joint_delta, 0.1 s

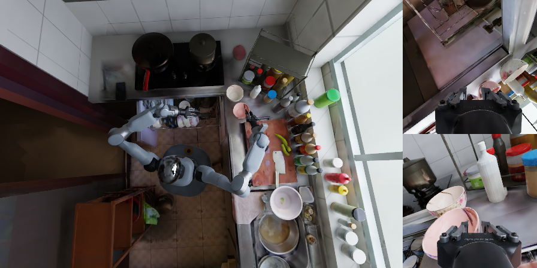R joints -59 -45 7 90 139 -24 -33, 554 -455 54, 83 36 -43, 20 -91 -37, 27. L joints 95 52 -88 -100 94 -11 -42, 443 -87 95, 25 -81 -53, 85 -8 52, 30. Camera 62 -198 1366, 18 5 -98, 20 -98 -1

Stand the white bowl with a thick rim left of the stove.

R554465472492463468468501 L447432526426440382558501
